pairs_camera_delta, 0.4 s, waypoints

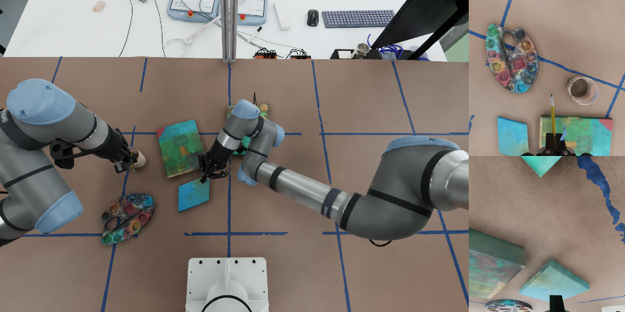R -111 87 799, -49 76 42, 77 61 -20, 0. L -306 8 648, 4 31 95, -34 -89 31, 5. Camera 829, 2 -34 -94

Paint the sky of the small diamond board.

R: position x=+0 y=+0 z=+0 rotation rx=+0.0 ry=+0.0 rz=+0.0 grip=+1 | L: position x=+4 y=+5 z=-2 rotation rx=-0.5 ry=-0.5 rz=+0.2 grip=-5
